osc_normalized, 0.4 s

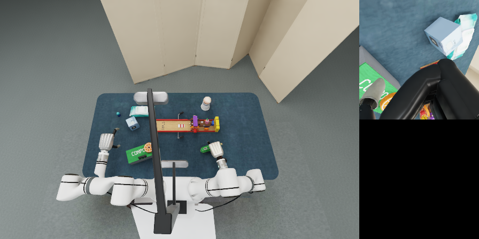R 293 -247 28, 27 36 -89, 88 27 38, 47, tips -20 91 125, -34 134 145, -32 80 87, -42 81 67, -56 83 55. L 330 403 194, 45 -38 -81, 87 -2 49, 103, tips -1 69 141, 8 164 142, 18 80 84, 35 78 77, 50 82 63. Camera -43 -29 1260, 43 1 -90, -2 -100 -2

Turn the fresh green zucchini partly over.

[-0.001, 0.005, 0.130, -0.022, 0.096, -0.030, 0.46, 0.000, 0.000, 0.000, 0.000, 0.000, 0.000, 0.000, 0.000, 0.000, 0.000, 0.000, 0.000, 0.000, 0.000, 0.000, 0.000, 0.000, 0.000, 0.000, 0.000, 0.000, -1.00, 0.000, 0.000, 0.000, 0.000, 0.000, 0.000, 0.000, 0.000, 0.000, 0.000, 0.000, 0.000, 0.000, 0.000, 0.000]
